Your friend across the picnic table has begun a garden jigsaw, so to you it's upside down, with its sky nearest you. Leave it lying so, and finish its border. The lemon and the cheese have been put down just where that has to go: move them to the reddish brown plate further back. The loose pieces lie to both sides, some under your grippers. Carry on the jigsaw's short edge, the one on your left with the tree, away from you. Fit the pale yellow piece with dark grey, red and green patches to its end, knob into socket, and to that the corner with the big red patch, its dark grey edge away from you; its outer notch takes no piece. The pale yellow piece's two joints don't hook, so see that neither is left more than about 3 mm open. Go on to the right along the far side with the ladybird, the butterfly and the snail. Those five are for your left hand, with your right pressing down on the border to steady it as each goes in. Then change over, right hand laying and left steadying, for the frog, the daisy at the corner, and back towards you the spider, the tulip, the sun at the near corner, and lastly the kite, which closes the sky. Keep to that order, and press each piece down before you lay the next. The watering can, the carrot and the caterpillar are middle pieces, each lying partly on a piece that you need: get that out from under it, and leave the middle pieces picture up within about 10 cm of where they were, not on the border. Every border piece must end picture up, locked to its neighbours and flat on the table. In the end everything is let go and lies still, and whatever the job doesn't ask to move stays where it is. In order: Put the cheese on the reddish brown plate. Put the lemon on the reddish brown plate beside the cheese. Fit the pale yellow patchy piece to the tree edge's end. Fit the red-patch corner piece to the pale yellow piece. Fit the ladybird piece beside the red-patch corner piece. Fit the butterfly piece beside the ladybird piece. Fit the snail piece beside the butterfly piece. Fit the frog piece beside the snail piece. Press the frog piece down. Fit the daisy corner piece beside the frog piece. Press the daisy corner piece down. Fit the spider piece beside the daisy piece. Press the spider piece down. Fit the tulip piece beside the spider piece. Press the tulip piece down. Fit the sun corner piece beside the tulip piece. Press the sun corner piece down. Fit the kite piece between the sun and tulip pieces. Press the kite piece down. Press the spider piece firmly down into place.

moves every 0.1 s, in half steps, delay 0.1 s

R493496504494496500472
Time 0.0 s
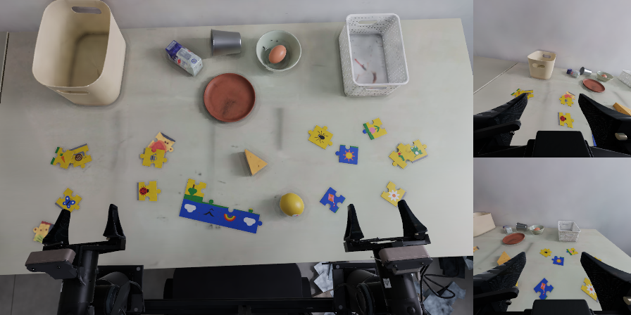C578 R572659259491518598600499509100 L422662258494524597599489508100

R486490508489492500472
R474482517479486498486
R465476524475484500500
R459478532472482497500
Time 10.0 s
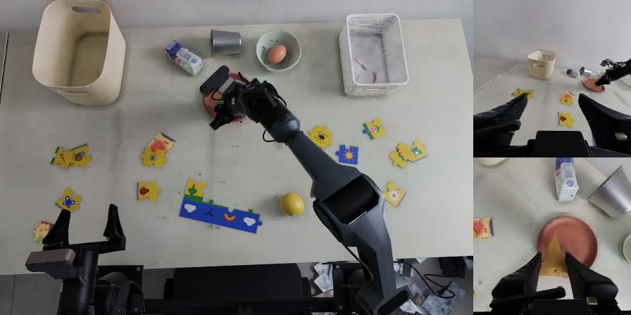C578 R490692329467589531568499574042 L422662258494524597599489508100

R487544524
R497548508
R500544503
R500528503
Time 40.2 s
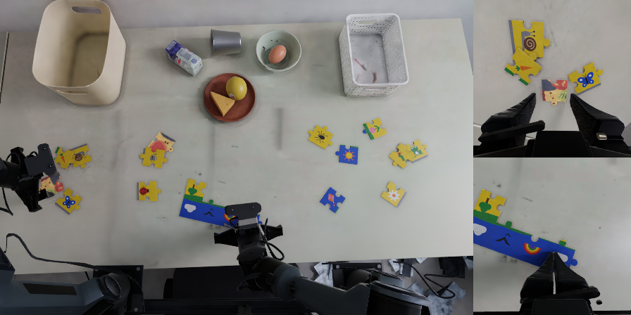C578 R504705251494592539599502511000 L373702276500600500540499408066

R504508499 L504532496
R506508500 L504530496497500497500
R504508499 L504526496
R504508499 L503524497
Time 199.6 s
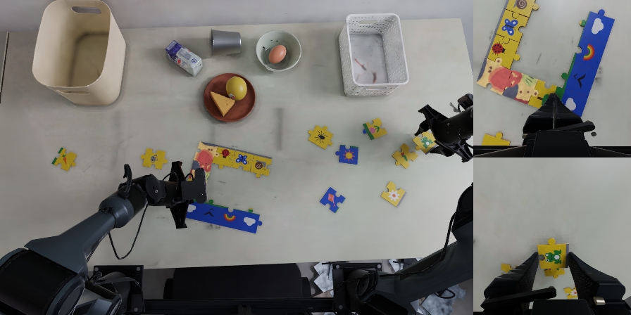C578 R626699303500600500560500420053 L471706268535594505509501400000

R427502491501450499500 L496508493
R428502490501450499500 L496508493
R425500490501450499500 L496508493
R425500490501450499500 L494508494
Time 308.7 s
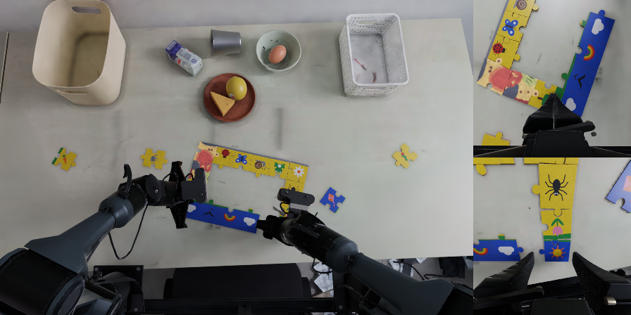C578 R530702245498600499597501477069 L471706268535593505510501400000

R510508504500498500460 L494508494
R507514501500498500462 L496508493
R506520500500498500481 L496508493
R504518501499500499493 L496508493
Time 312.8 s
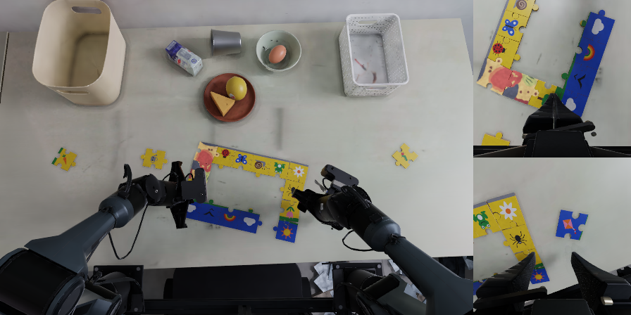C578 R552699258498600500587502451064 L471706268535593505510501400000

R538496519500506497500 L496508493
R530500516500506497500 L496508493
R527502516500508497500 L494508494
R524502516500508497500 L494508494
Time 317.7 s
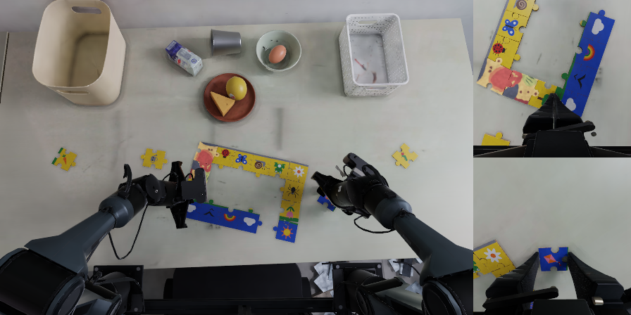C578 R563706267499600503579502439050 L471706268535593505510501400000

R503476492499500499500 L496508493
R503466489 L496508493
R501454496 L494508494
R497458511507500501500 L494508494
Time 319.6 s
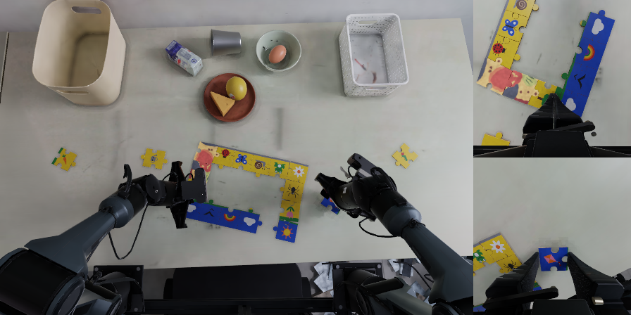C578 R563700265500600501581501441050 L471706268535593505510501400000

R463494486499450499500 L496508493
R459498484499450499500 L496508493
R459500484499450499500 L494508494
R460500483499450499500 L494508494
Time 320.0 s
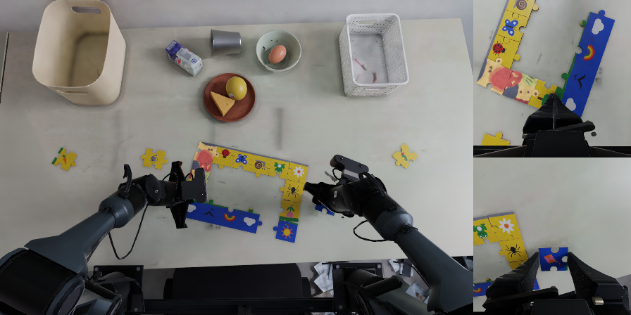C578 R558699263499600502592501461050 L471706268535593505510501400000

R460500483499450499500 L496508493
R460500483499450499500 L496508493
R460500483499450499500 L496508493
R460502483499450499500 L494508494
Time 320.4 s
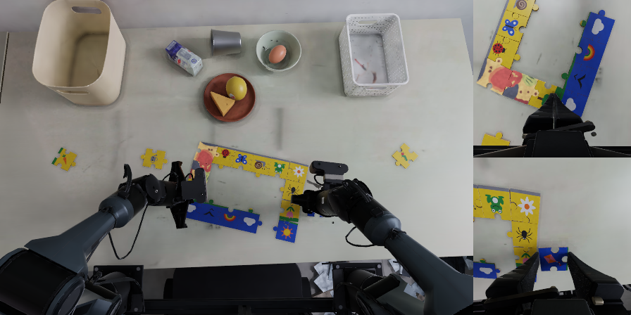C578 R550698261499600502600501492050 L471706268535593505510501400000

R459504481499450499500 L494508494
R459504481499450499500 L496508493
R459506481499450499500 L496508493
R460506483497450497500 L496508493
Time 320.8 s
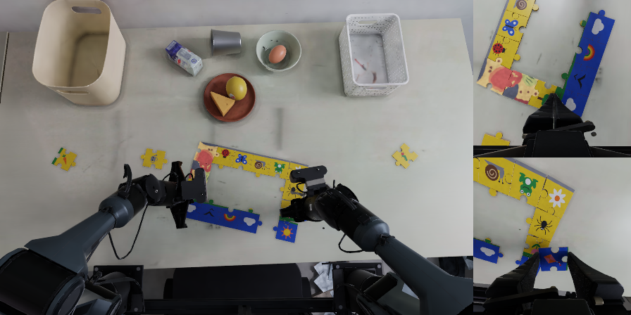C578 R543698259498600503598501520050 L471706268535593505510501400000

R460506483497450497500 L494508494
R459506481497450497500 L494508494
R460506480497450497500 L494508494
R460506480497452497500 L496508493
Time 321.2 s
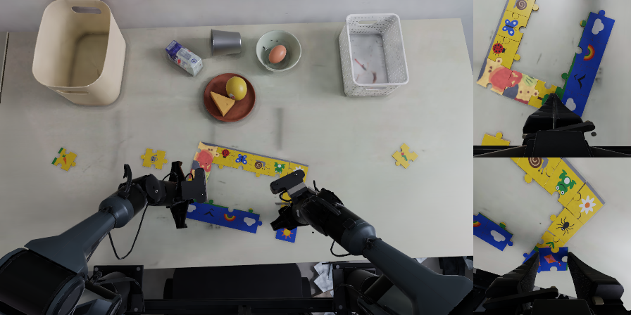C578 R536698256498600503589501546050 L471706268535593505510501400000

R460506480497452497500 L496508493
R460508480497450497500 L496508493
R462508479497450497500 L496508493
R462508479497450497500 L494508494
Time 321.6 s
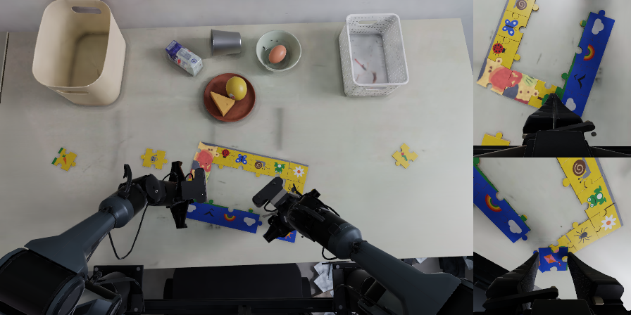C578 R529698254497600503573500569050 L471706268535593505510501400000

R462506479497452497500 L494508494
R462510481497452497500 L496508493
R465514481497456497500 L496508493
R476514484497466497500 L496508493
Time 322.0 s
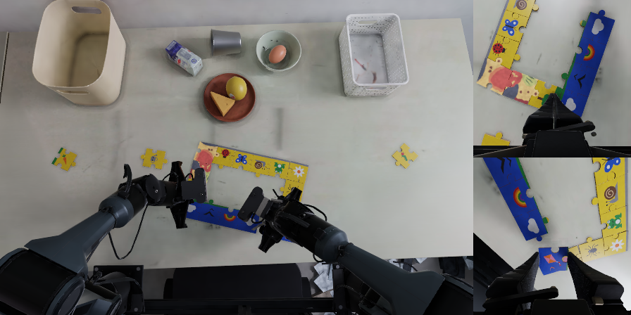C578 R522698252497600503551499586050 L471706268535593505510501400000

R480518486496468499500 L494508494
R483518489496470499500 L494508494
R482520490497470500500 L494508494
R487516493497480500500 L496508493
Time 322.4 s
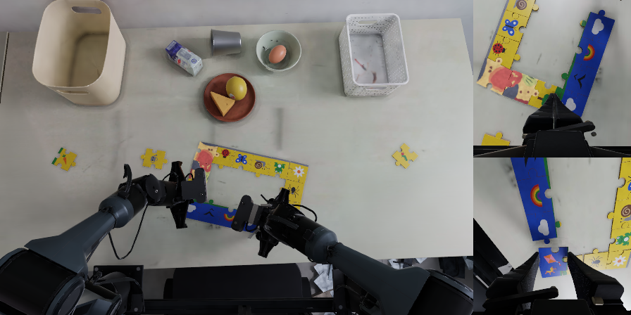C578 R520700250498600501535499594050 L471706268535593505510501400000

R490514493499488501500 L496508493
R492514494 L496508493
R493516493 L494508494
R496518493 L494508494
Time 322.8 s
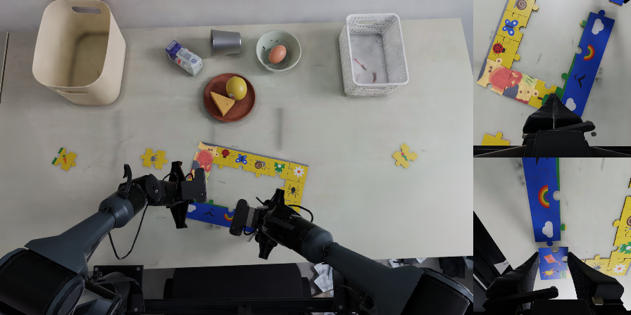C578 R518701249498600501528500596050 L471706268535593505510501400000

R497518492 L496508493
R501518490 L496508493
R501518490 L496508493
R501516490 L494508494
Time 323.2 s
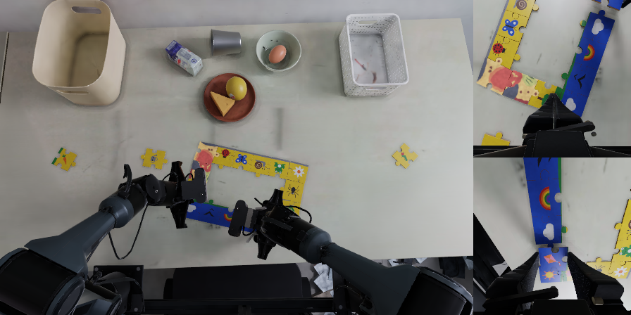C578 R518702249497600501527499596050 L471706268535593505510501400000

R501514493 L494508494
R503514492 L496508493
R503512492 L496508493
R503512492 L496508493
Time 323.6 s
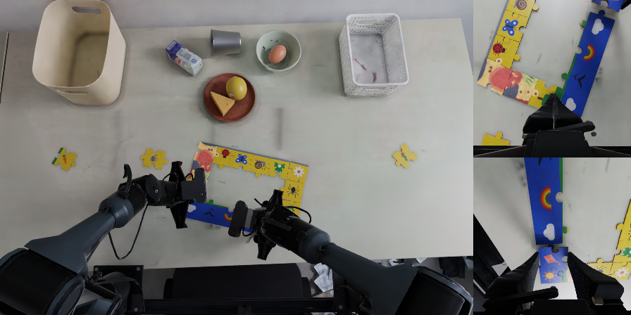C578 R518702249497600501527499596050 L471706268535593505510501400000

R501510496 L494508494
R500506497 L494508494
L494508494
L496508493
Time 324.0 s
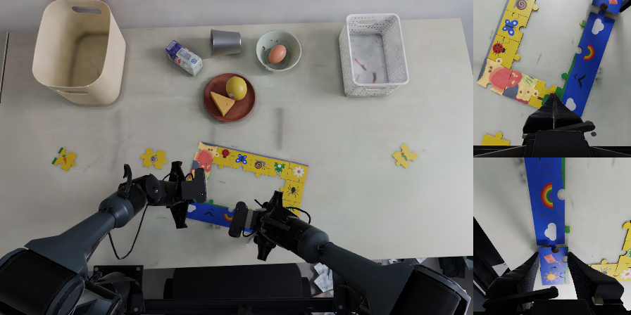C578 R518704248498600500528500596050 L471706268535593505510501400000

L496508493
L496508493
L496508493
L494508494
L494508494
R501502499 L494508494
R500504497 L496508493
R499504496 L496508493
R499504496 L496508493
R499502496 L496508493
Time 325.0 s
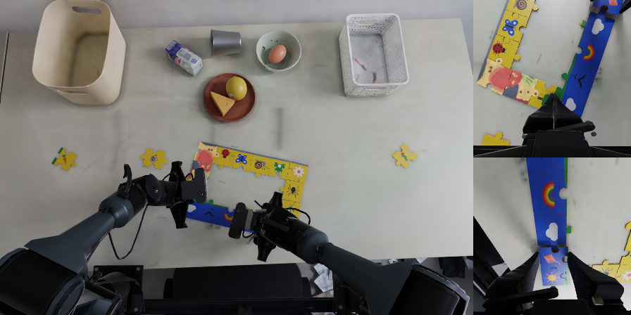C578 R518704248498600500527500596050 L471706268535593505510501400000

R500502497 L494508494
R499504499 L494508494
R500504500 L494508494
R500504500 L496508493
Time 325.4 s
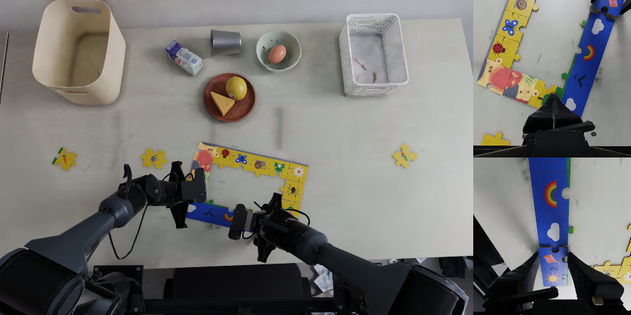C578 R518705247498600500527500596050 L471706268535593505510501400000

R500504500 L496508493
R500506500 L496508493
R500506500 L494508494
R500504500 L494508494
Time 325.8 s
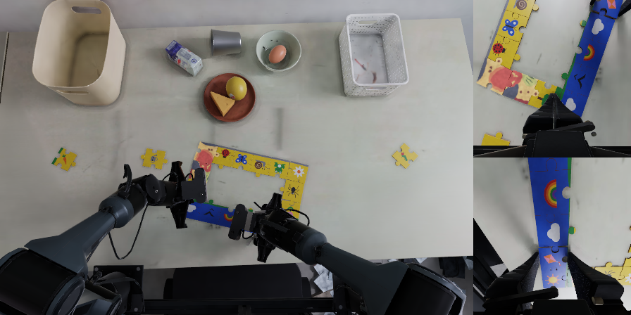C578 R518706247498600500527500596050 L471706268535593505510501400000

L496508493
L496508493
L496508493
L494508494
L494508494
L496508493
L496508493
L496508493
L494508494
L494508494
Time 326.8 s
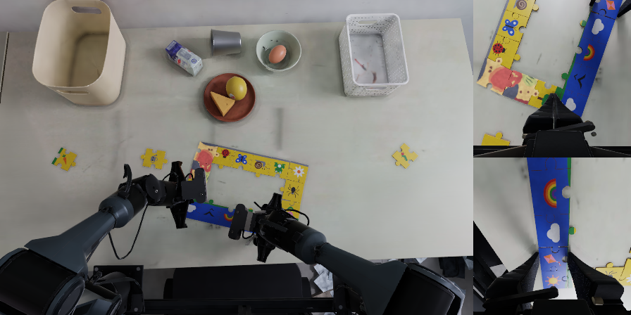C578 R518706247498600500527500596050 L471706268535593505510501400000

L496508493
L496508493
R500500500500500500490 L496508493
R500498500 L494508494
R500498500500500500509 L494508494
R500498500500500500509 L494508494
R500498500500500500506 L496508493
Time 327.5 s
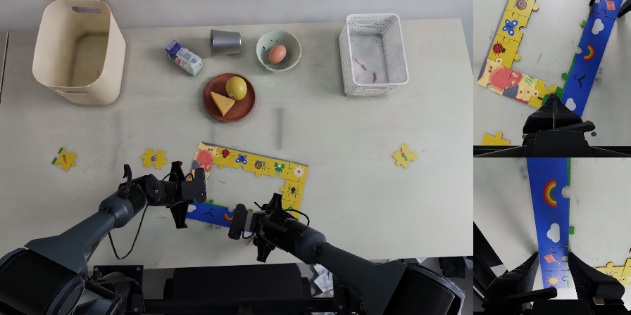C578 R518706247498600500528500596054 L471706268535593505510501400000

L496508493
L496508493
L496508493
R500478500 L494508494
R500456500 L494508494
R506462500 L496508493
R513476499 L496508493
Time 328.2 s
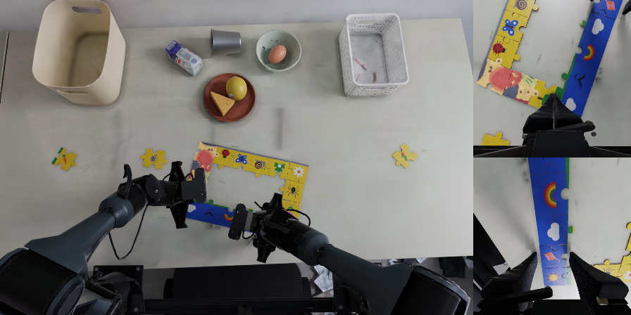C578 R518703247497600500528500596057 L471706268535593505510501400000

R511494500501500499460 L496508493
R508506500500498497460 L494508494
R506512500501498499473 L494508494
R504516501500498500492 L494508494
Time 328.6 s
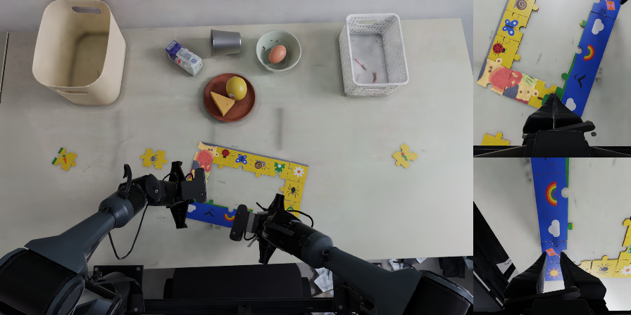C578 R519702246498600500528501596021 L471706268535593505510501400000

R503514503 L496508493
R500508503 L496508493
R500504503 L496508493
R501502504 L494508494
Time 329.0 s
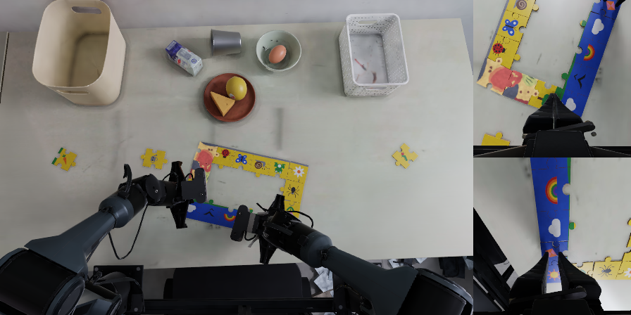C578 R519704246498600500528501596016 L471706268535593505510501400000

R503502503 L494508494
L496508493
R501508501 L496508493
R500512503 L496508493
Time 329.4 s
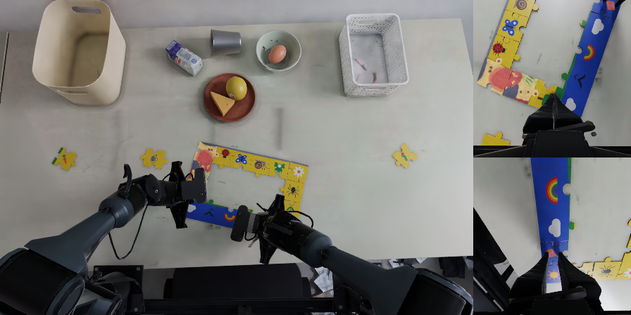C578 R519704246498600500527500596016 L471706268535593505510501400000

R501516501 L494508494
R503516500 L494508494
R503512500 L494508494
R503508500 L496508493
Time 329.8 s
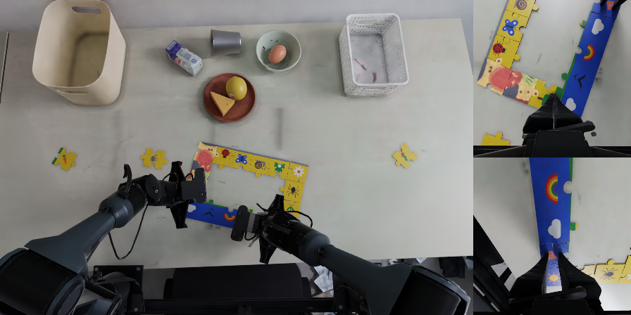C578 R519705246498600500527500596016 L471706268535593505510501400000

R503508500 L496508493
R503508500 L496508493
R503508500 L496508493
R503508500 L496508493
R503508500 L494508494
R503508500 L494508494
R503508500 L494508494
R503508500 L496508493
R503508500 L496508493
R503508500 L496508493
R503508500 L494508494
R503508500 L494508494
R504484499 L496508493
R504458499 L496508493
R506458497 L496508493
R504466499 L494508494
R506474509499518499540 L494508494
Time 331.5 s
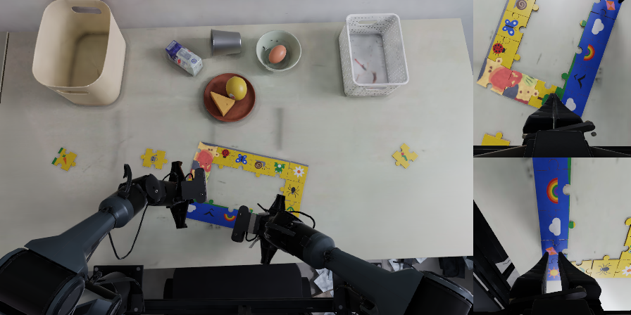C578 R519702246497600500527501596016 L471706268535593505510501400000

R508476514500534500540 L494508494
R513478524500546500540 L496508493
R517484528500550500528 L496508493
R518488530500550500515 L496508493
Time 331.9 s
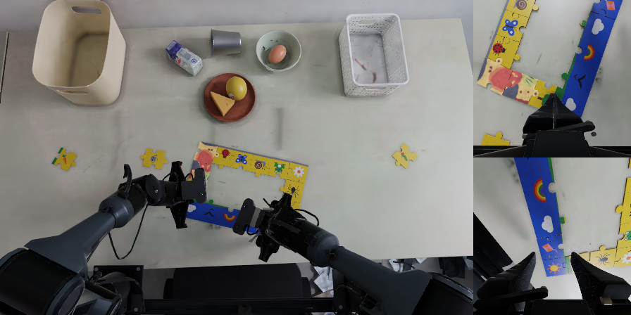C578 R521700248498600500543501590068 L471706268535593505510501400000

R520488531500550500500 L496508493
R520488531500548500500 L494508494
R520490531501548499500 L494508494
R521490533501548499500 L496508493
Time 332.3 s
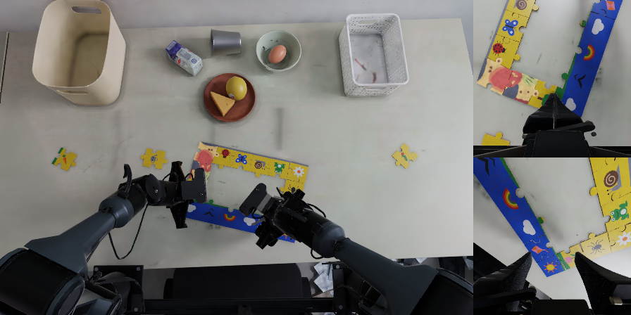C578 R524700253498600500566501575078 L471706268535593505510501400000

R521490533501548499500 L496508493
R521492533500548500500 L496508493
R522494531499548499500 L494508494
R522494531499550499500 L494508494
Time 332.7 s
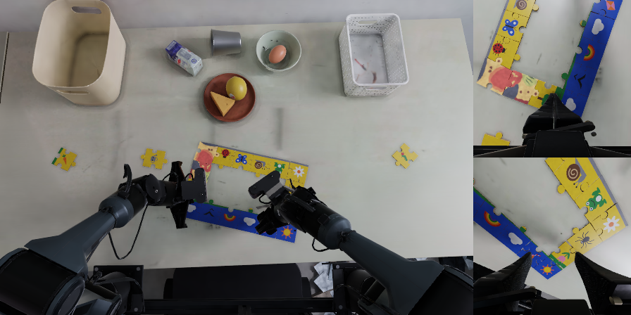C578 R527699258498600501584502554078 L471706268535593505510501400000

R522494531499550499500 L496508493
R524494530499550499500 L496508493
R524496530499548499500 L496508493
R524496530497548497500 L494508494
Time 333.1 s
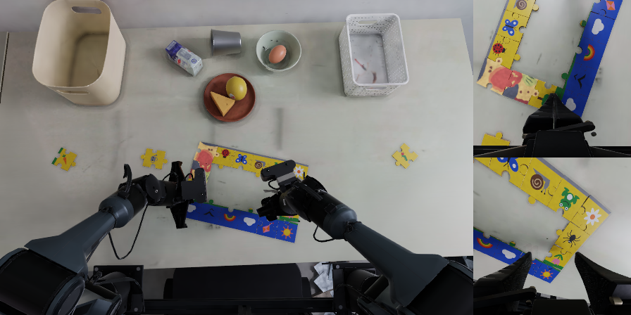C578 R530699263497600501596502529078 L471706268535593505510501400000

R522496528497548497500 L494508494
R517496520499532499500 L494508494
R515496518500530497500 L496508493
R514496517500526497500 L496508493
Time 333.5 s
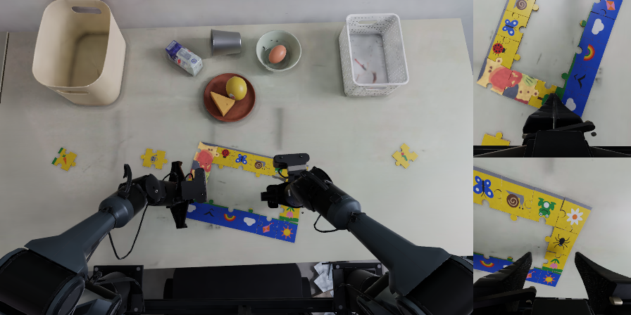C578 R533699266498600501600502505078 L471706268535593505510501400000

R514496517499528499500 L496508493
R513496516499522499500 L494508494
R511500511499522499500 L494508494
R510504510499526499500 L494508494
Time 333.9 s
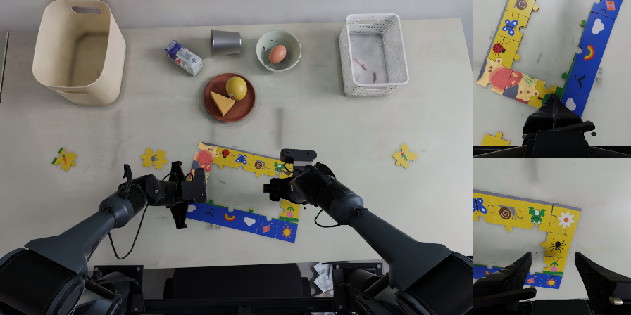C578 R535699269498600501600502492078 L471706268535593505510501400000

R510508513499528499500 L496508493
R507506513499524499500 L496508493
R506502509500514497500 L496508493
R500498508501506499500 L496508493
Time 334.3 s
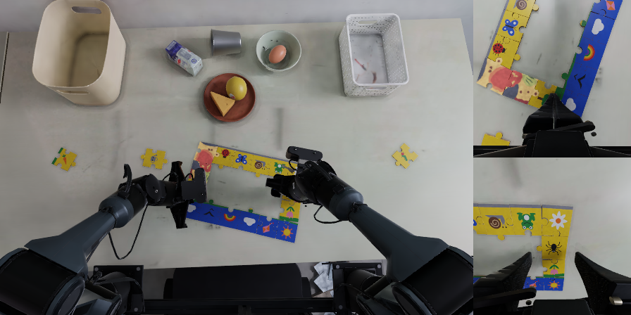C578 R537701269499600499598501479078 L471706268535593505510501400000

R499496507 L496508493
R499496507 L494508494
R501496507 L494508494
R501496504 L494508494
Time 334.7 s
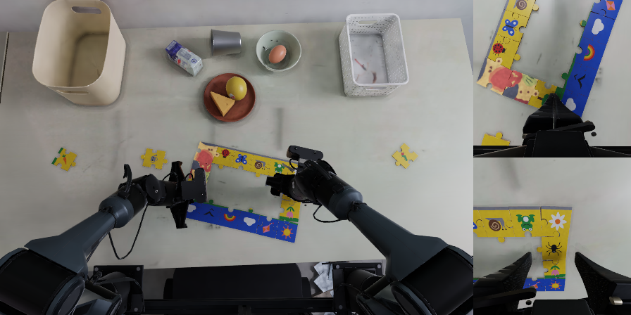C578 R536701270499600500597501477078 L471706268535593505510501400000

L496508493
L496508493
L496508493
L494508494
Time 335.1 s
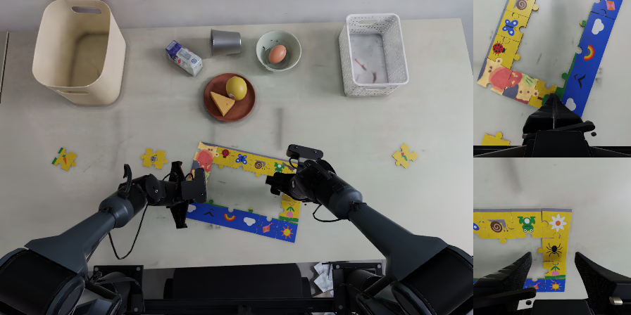C578 R536701270500600501597501477078 L471706268535593505510501400000

L494508494
L496508493
L496508493
R500510500 L496508493
R503518500 L494508494
R504518499 L494508494
R503520497 L496508493
R504522496 L496508493
R504520496 L496508493
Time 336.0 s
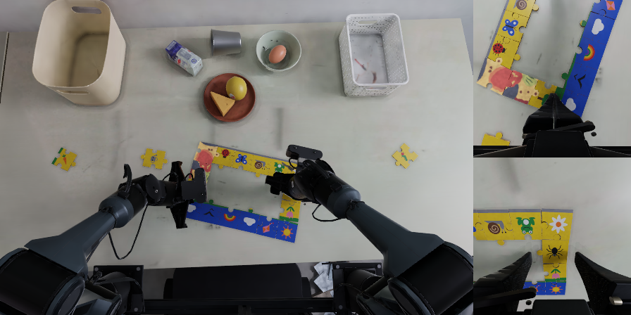C578 R536703271500600501597501477078 L471706268535593505510501400000

R504520496 L494508494
R504518496497500497500 L494508494
R504518496 L494508494
R504516496 L496508493
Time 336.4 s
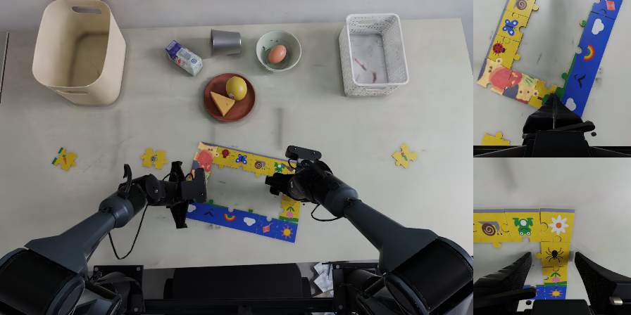C578 R537705271500600500597500477078 L471706268535593505510501400000

R503512497 L496508493
R501508499 L496508493
R501506496 L496508493
R501506496 L494508494
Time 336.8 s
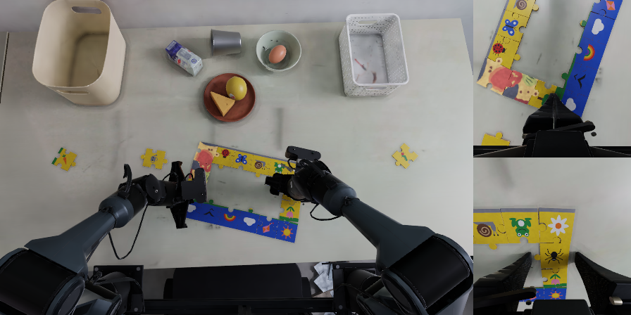C578 R537706271501600500597499477078 L471706268535593505510501400000

R501506496 L494508494
R501506496 L494508494
R500506497 L496508493
R500506497 L496508493
R501506499 L496508493
R501506499 L496508493
R501506499 L494508494
R501506499 L494508494
R500506497 L496508493
R500506497500500500495 L496508493
R501506499500500500495 L496508493
R503506497499502499495 L494508494
R504504496497502500495 L494508494
R504504496497502500495 L494508494
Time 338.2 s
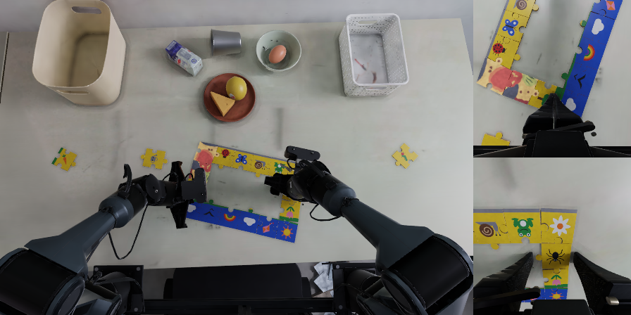C578 R536706271500600501597500478072 L471706268535593505510501400000

R506504494497502497495 L496508493
R509504494 L496508493
R507504493 L496508493
R509504494 L496508493
